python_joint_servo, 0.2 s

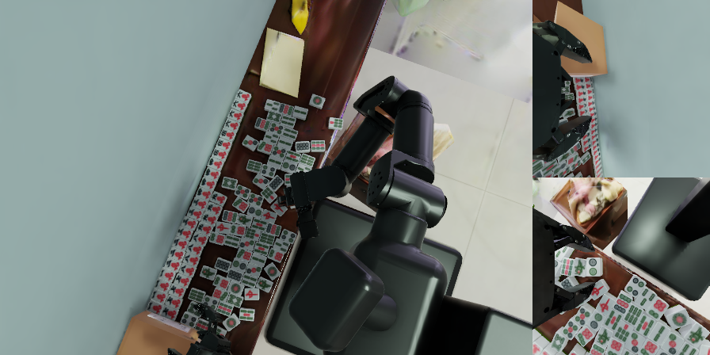R joints -16 -62 72 -133 50 40 71, 196 -209 31, -1 0 -100, 84 54 -1, 45. L joints 20 15 19 -162 48 80 18, 375 224 268, 81 -12 -57, -14 -99 1, 82. Camera 231 -30 1489, 5 -14 -99, -93 -36 0
right.servo_j([-0.283, -1.080, 1.263, -2.328, 0.880, 0.698, 1.245])
right.gripper.move(0.045)
left.servo_j([0.355, 0.269, 0.328, -2.820, 0.830, 1.395, 0.323])
left.gripper.move(0.082)

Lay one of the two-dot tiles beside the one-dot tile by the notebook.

right.servo_j([-0.290, -1.114, 1.244, -2.405, 0.890, 0.723, 1.294])
right.gripper.move(0.035)
